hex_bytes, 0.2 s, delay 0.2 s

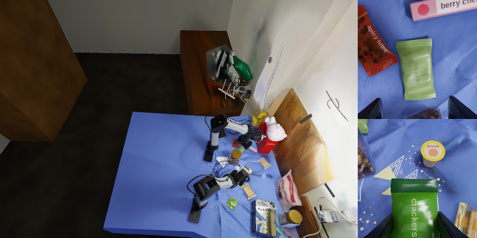R 455 1292 492, 52 70 49, 71 -3 -71, 37. L 527 1284 741, 10 99 9, 66 0 -75, 61. Camera 1382, 0 78 62, 100 0 0

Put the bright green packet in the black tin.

7F194776A85D8077AAA287C17F68C48247F27D361A
